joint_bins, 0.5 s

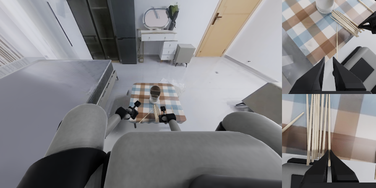R joints 24 4 -6 -102 -8 54 -4, 434 -146 15, 42 5 -90, 10 -100 -1, 5. L joints 11 41 -25 -122 7 49 -17, 433 107 122, 41 -38 -83, -68 -73 -1, 22. Torso joints 397. Base. Camera 64 59 772, 69 1 -73, 0 -100 -1

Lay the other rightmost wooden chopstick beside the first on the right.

133 133 125 97 128 151 128 0 128 128 128 128 128 128 128 64 128 128 128 128
